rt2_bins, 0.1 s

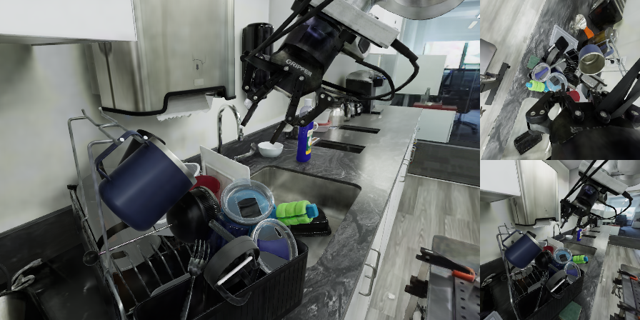R 459 214 485, 33 42 -84, 82 32 48, 46. Camera 248 568 586, 54 -77 -35, -82 -58 0

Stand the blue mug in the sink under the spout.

0 131 142 123 132 129 121 122
